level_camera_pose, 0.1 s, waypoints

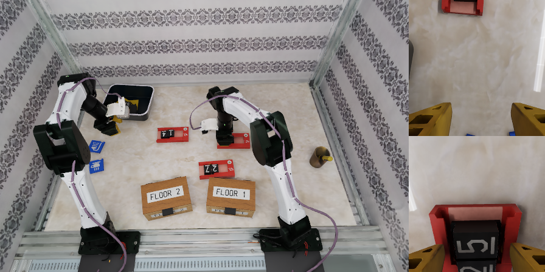R 57 859 570, 1 100 -1, 1 1 100, 50. L -357 760 564, 37 93 3, 11 -1 -99, 46. Camera 893, -2 83 56, 100 3 0
R514715393501600499501501600050 L411690391537593503511499401046

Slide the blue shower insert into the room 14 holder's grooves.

R514715393500600499500501600050 L411690391537593503510499401050
